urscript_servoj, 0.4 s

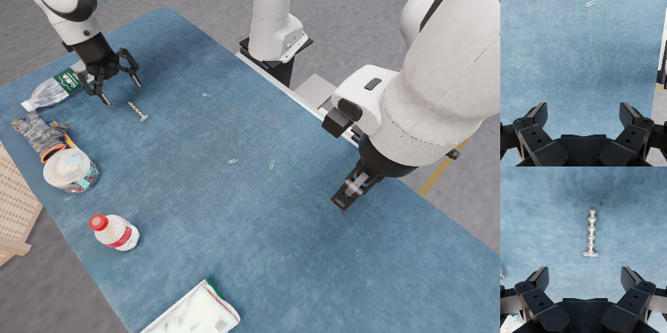R joints 4 16 -17 -130 37 133 0, 502 -308 91, 0 38 -93, -100 -5 -2, 85. L joints 2 -34 6 -156 3 120 48, 338 294 253, -4 -1 -100, -100 -3 4, 85. Camera 590 308 661, -31 -34 -89, -74 67 0
servoj([0.0628, 0.2748, -0.2990, -2.2743, 0.6502, 2.3262, 0.0046]) # right
rq_move(0) # right
servoj([0.0282, -0.5880, 0.0963, -2.7162, 0.0584, 2.0886, 0.8352]) # left
rq_move(1) # left

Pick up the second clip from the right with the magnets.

servoj([0.0848, 0.2383, -0.3208, -2.2980, 0.6105, 2.2980, 0.0180]) # right
